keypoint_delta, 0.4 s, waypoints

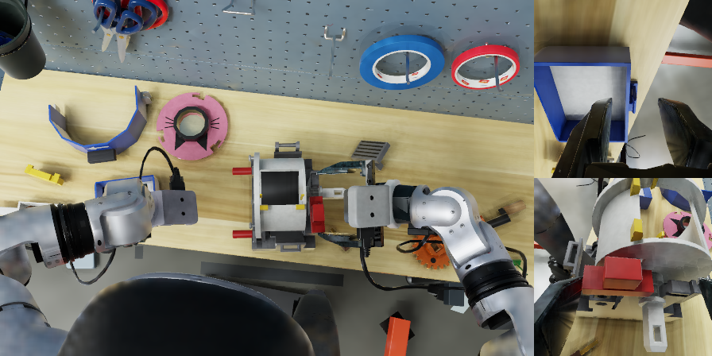R 82 664 120, -84 53 10, -2 -23 97, 82. L -200 751 104, -16 99 -2, 13 0 -99, 35. Camera 811, 0 97 23, 100 0 0

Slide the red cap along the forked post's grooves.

R500498509500499503501497503 L500500500501500496499500505
